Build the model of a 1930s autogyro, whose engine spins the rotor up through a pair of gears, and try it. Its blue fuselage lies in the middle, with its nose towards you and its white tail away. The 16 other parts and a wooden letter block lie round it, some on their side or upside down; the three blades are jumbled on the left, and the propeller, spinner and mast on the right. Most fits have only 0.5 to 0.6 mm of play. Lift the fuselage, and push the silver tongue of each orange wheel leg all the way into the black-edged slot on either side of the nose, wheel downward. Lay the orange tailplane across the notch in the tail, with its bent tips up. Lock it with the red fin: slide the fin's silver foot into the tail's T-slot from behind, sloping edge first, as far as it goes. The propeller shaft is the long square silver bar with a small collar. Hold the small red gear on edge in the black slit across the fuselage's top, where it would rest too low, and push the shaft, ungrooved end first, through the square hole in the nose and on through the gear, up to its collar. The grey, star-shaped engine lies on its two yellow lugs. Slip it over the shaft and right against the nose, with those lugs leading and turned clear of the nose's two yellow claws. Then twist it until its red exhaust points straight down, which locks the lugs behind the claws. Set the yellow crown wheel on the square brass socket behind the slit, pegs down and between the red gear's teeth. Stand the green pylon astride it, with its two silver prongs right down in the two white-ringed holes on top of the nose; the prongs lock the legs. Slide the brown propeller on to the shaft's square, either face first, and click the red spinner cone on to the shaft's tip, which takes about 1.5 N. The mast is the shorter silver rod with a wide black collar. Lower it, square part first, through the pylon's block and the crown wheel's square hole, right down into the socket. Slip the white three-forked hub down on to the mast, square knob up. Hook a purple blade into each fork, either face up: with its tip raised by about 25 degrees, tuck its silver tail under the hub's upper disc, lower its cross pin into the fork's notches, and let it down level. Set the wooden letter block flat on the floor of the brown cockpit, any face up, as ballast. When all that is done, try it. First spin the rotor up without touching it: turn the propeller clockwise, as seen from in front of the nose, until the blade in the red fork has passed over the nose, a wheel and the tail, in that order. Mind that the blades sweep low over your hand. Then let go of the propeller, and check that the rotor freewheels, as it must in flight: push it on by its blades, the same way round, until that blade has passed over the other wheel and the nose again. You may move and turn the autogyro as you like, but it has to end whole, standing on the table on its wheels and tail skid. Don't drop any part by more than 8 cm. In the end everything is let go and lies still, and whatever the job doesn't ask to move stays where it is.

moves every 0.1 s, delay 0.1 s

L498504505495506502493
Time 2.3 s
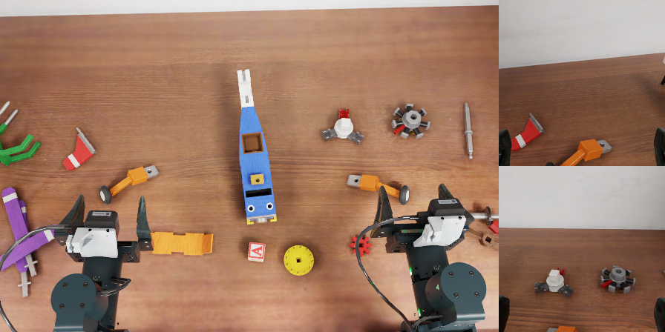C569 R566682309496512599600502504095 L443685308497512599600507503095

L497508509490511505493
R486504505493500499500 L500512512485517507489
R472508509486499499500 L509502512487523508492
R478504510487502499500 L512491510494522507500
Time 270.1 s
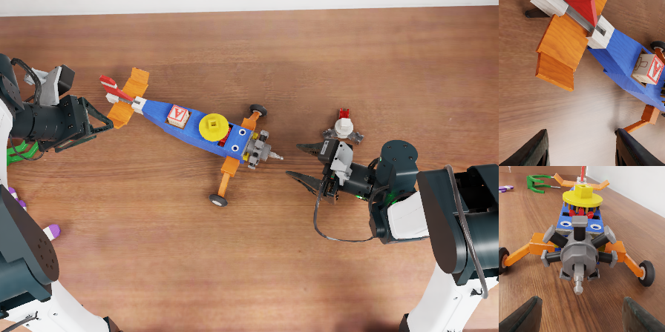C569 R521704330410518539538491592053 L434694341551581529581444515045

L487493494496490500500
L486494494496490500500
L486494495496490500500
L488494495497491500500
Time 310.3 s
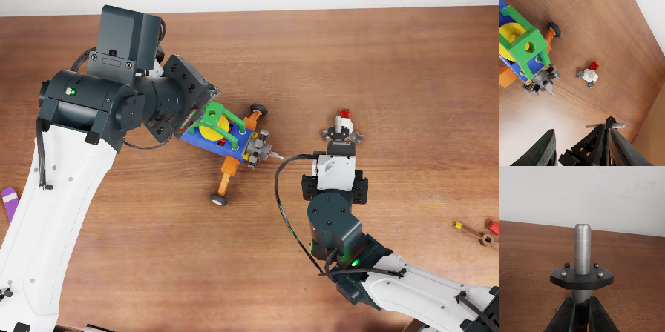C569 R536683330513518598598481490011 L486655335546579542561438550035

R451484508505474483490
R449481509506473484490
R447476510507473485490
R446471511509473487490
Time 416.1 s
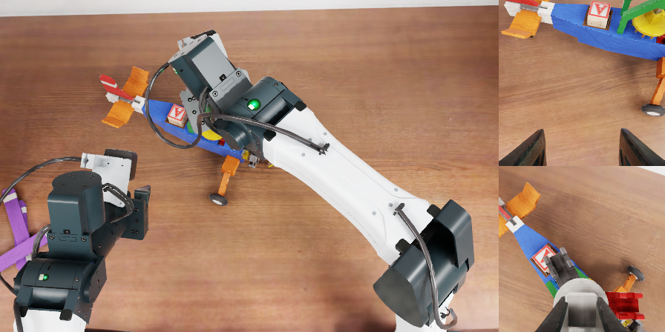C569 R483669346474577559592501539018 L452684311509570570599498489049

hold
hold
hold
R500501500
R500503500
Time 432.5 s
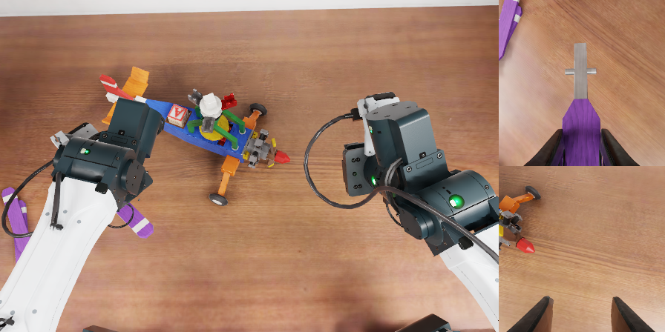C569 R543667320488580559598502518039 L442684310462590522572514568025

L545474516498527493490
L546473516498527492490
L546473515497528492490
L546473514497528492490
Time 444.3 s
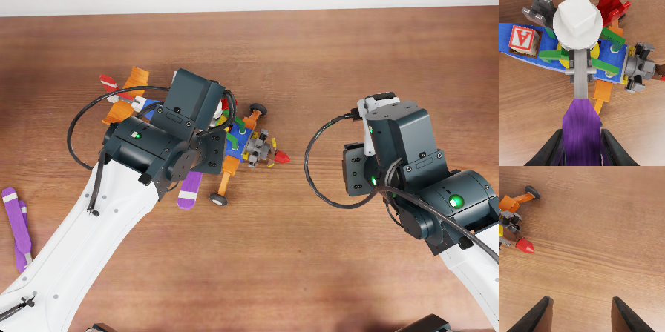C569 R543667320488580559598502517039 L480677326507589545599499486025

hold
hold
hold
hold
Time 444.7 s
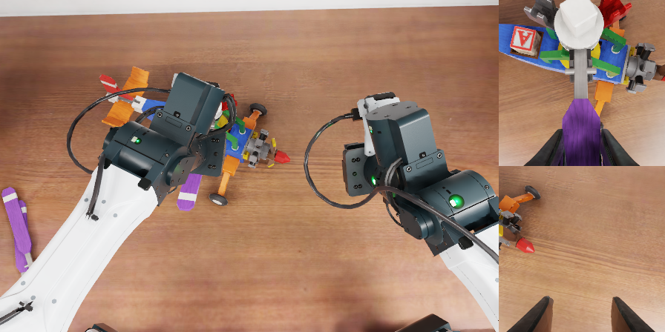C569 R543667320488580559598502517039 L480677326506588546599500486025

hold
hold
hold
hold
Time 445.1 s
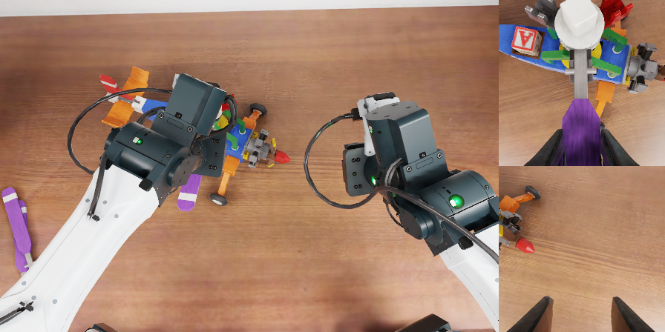C569 R543667320488580559598502517039 L480677326506588547599501487025

L500502500502499500490
L500504499504499500490
L499504498506500500490
L499503498507500499490
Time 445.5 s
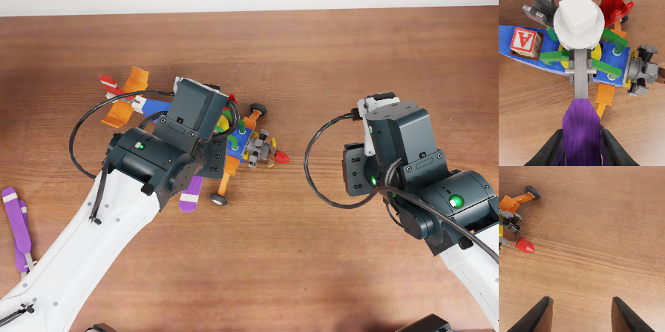C569 R543667320488580559598502517039 L480678326506586551599501487025

L499503498507500500490
L499504498507500500490
L499504498508500500490
L499504498509500499490
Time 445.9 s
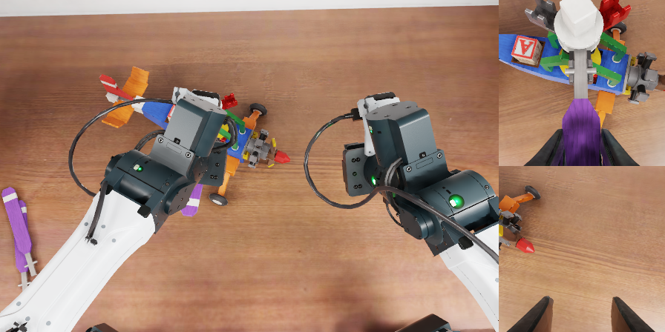C569 R543667320488580559598502517039 L481679326507581559599501488025

L498503498505500500490
L498502498
hold
hold
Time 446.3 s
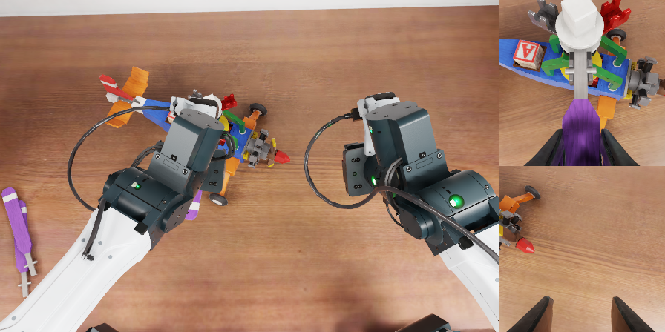C569 R543667320488580559598502517039 L480680326507578562599501488025

hold
hold
L500500500500500500526
L500500500500500500526
L500500500500500500521
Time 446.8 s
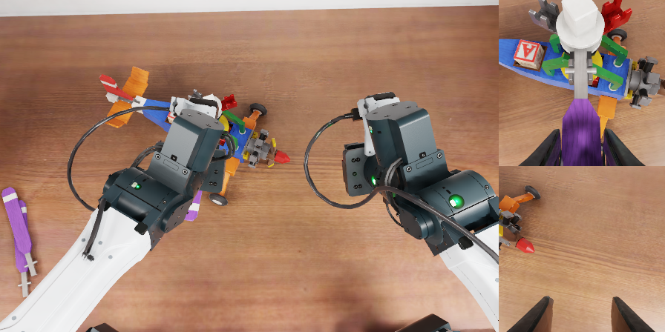C569 R543667320488580559598502517039 L480680326507578562599501488049

hold
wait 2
L500495496
L499490492
L498481485
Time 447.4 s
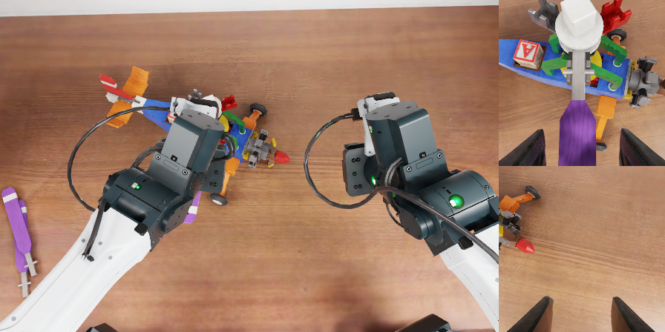C569 R543667320488580559598502517039 L480679324507578562599501487050

L497473482
L485473487499496498500
L472474493498493496500
L471481497497493496500
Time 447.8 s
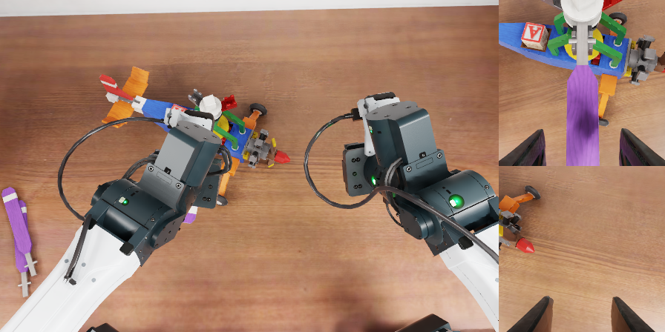C569 R543667320488580559598502517039 L475675317504581559599503490050

L469488498496494496500
L468492498494495495500
L464495497493495496500
L465495497493496496500
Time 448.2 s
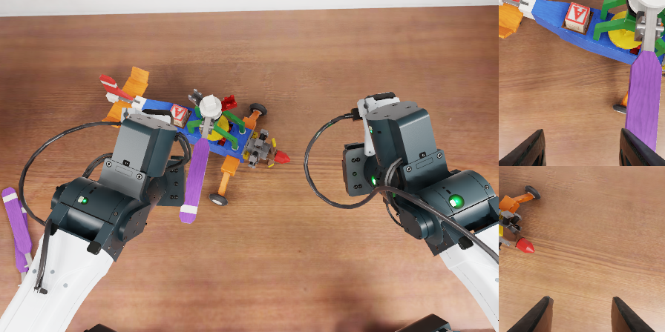C569 R543667320488580559598502517039 L461676315499586552600501502050

L466496498494497495500
L466496498494497495500
L466498498494498495500
L466499498493498496500
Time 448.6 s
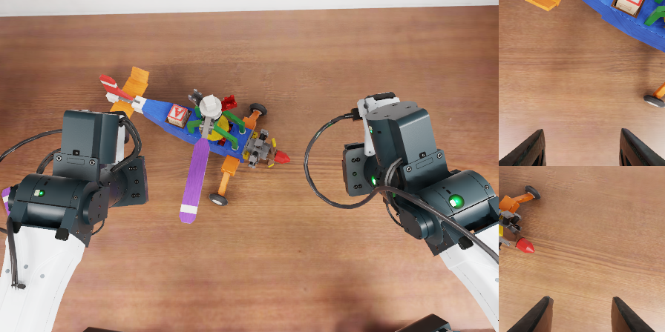C569 R543667320488580559598502517039 L447678313496590543599499512050

L466502499493499496500
L466505500492499496500
L465506500493498496500
L465505500493498496500
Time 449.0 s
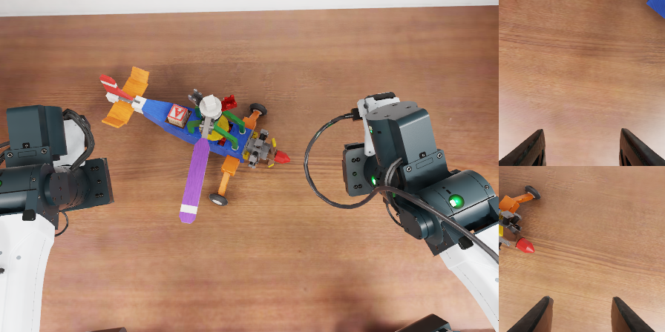C569 R543667320488580559598502517039 L433681310495594533598498521050

L464506500493498496500
L463507501493498497500
L463508501493498497500
L463509500494497497500
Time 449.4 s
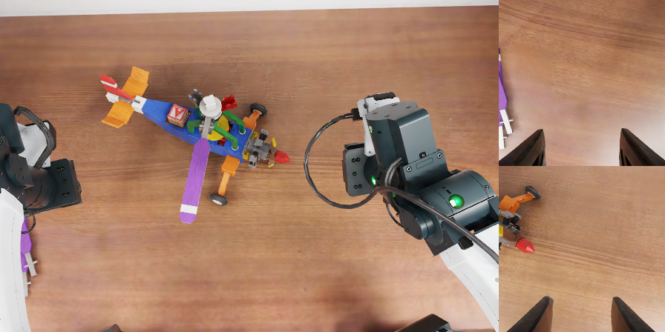C569 R543667320488580559598502517039 L422685308495597524596498527050

L462510500494497496500
L462511500494497496500
L462512500493497496500
L461513499493496497500
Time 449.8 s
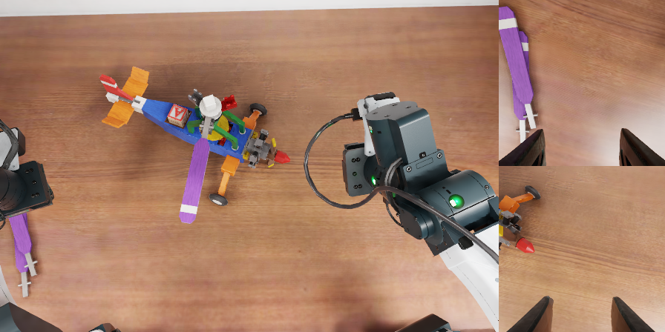C569 R543667320488580559598502517039 L408691306496599514594499535050

L460513499493496497500
L459515498493496498500
L461514498494496499500
L466513498494496499500
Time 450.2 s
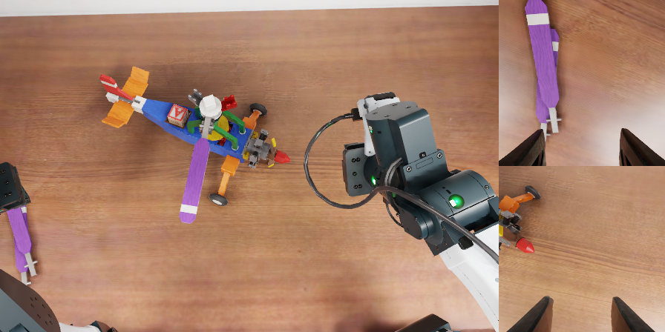C569 R543667320488580559598502517039 L397696305498600507591499541050

L471510499495497499500
L479506500497498499500
L486508500
L490509501
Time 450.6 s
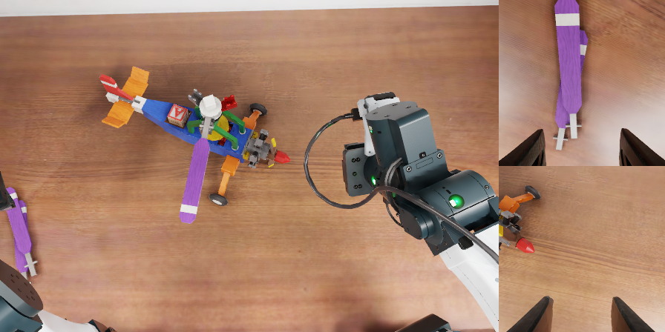C569 R543667320488580559598502517039 L390700304498600502590501544050

L491511501
L492513500
L494515499498500498500
L495516497497500497500
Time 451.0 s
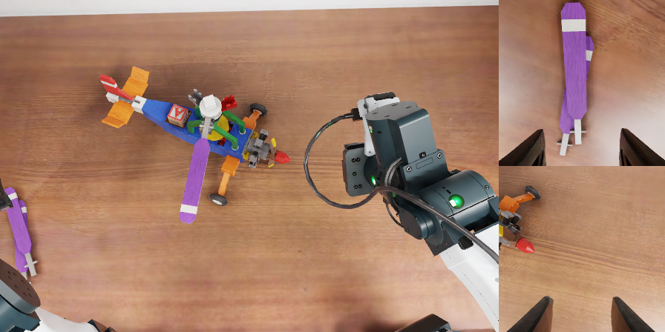C569 R543667320488580559598502517039 L388701305497600503590502544050

L496517496497499497500
L496517496497499497500
L498514496498499497500
L498511496498500497500
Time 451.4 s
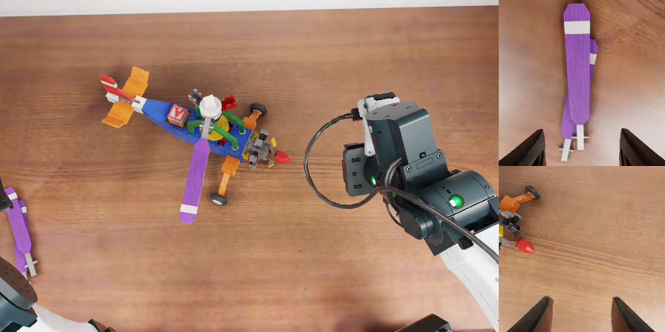C569 R543667320488580559598502517039 L387704305497600502589502545050

L499509496498500497500
L498509497498500497500
L498509497498500497500
L498508497498500497500
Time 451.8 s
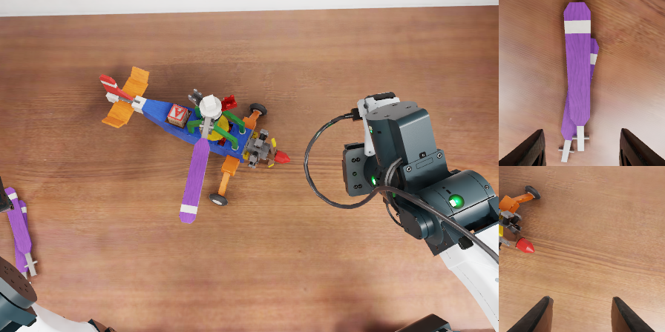C569 R543667320488580559598502517039 L387705305498600501589502545050

L499506498
L500502499
hold
hold
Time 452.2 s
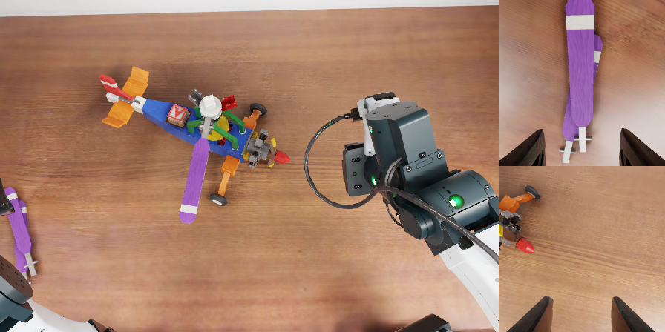C569 R543667320488580559598502517039 L386707304499600499589501545050

hold
L500510500
L500521501
L501531499
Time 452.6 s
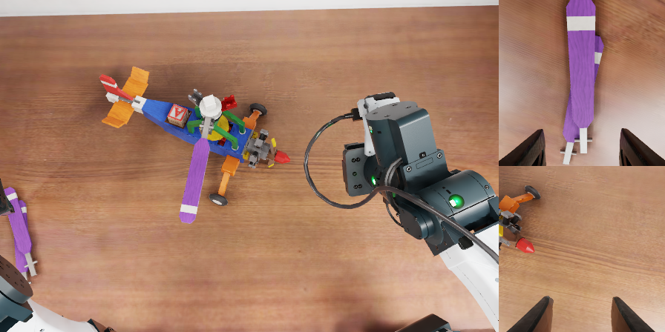C569 R543667320488580559598502517039 L386708304499600500589501545050

L504534497
L504532497
L503527497
L503522497
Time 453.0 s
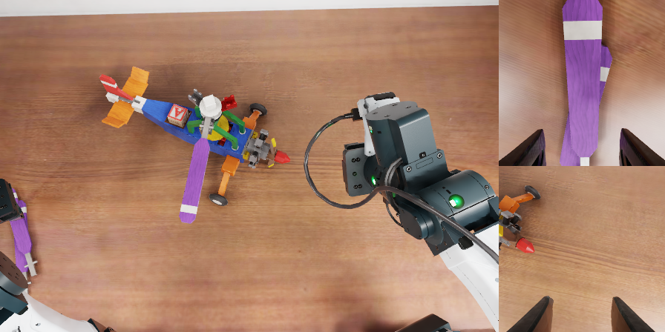C569 R543667320488580559598502517039 L386719304499600500589501545050

L503518498
L502515498
L503513498
L503510498
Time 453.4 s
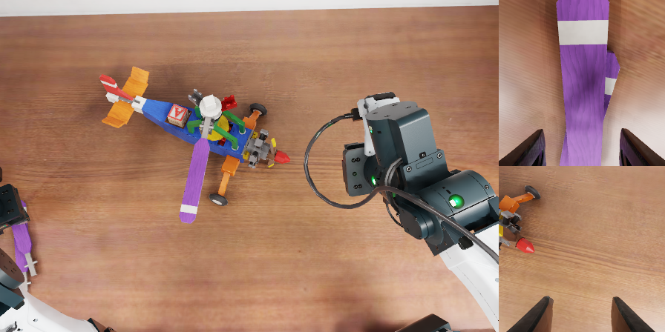C569 R543667320488580559598502517039 L386724304499600499589501545050

L502509499
L502510499
L502511499
L503510498
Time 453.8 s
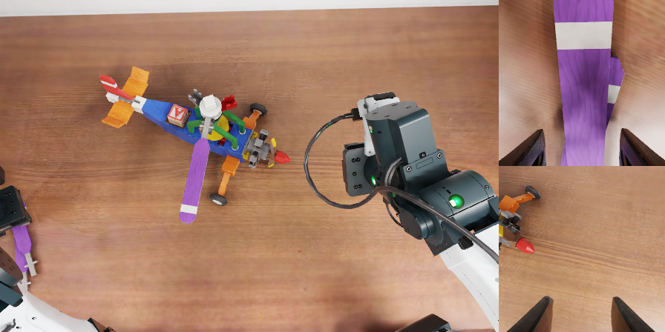C569 R543667320488580559598502517039 L386726304499600499589501545050

L503507499
L502504499
L502503499
L502503499
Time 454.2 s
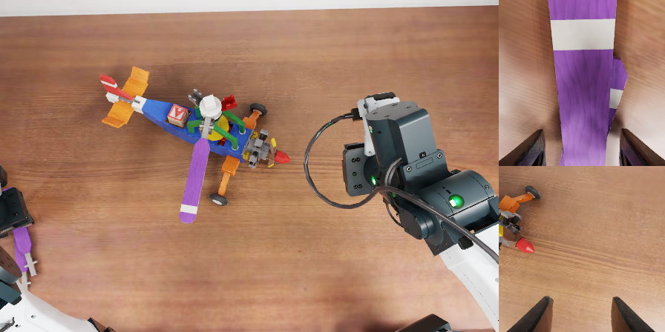C569 R543667320488580559598502517039 L386728304499600499589501545050

L502503499
L502502499
L501501500500499500460
L501501500500499500460
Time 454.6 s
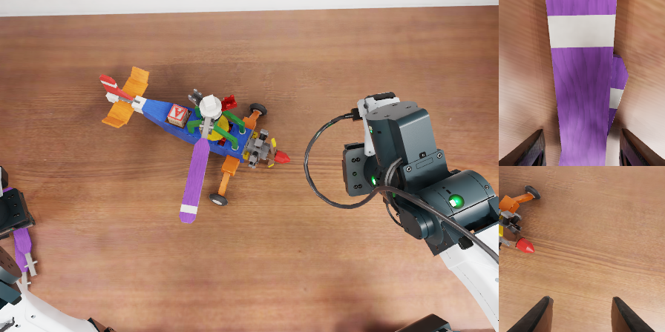C569 R543667320488580559598502517039 L387728303499600499589501545039

L501500500500499500471
L501500500500499500475
L501500501500500500475
L501500500500500500475
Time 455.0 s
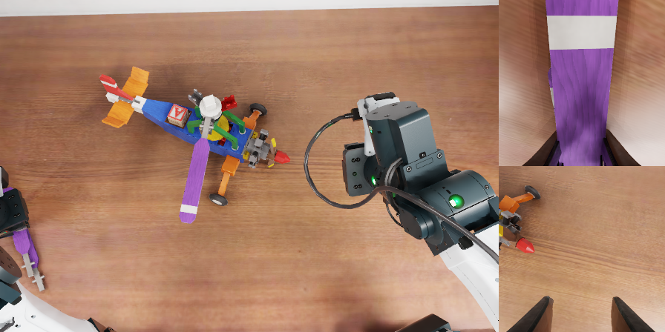C569 R543667320488580559598502517039 L387728303499600499589501545026

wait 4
L500493500
L500486500
L499479502500501500490
L497472505501503501490
L491467512503508503490
L486464519506512505490
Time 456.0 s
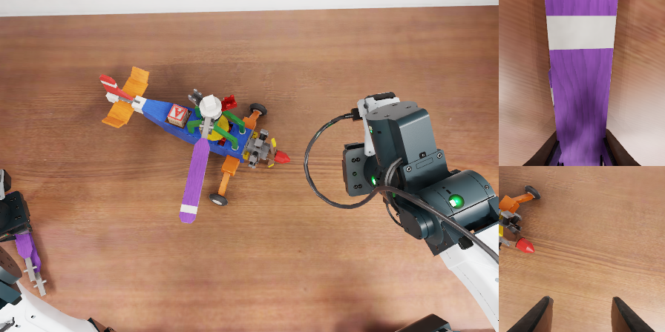C569 R543667320488580559598502517039 L389726301504600494590499544026

L484461523507519506490
L486461524506523505490
L486462525506527505490
L486465526506529505490
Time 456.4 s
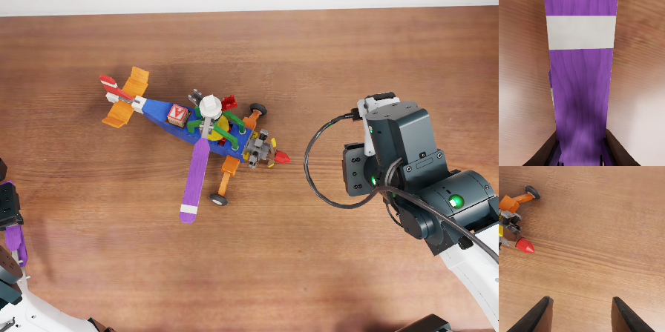C569 R543667320488580559598502517039 L386719305502600496596499528026

L488470524505530504490
L489475524504531503490
L490481523502532502490
L490486522502532502490
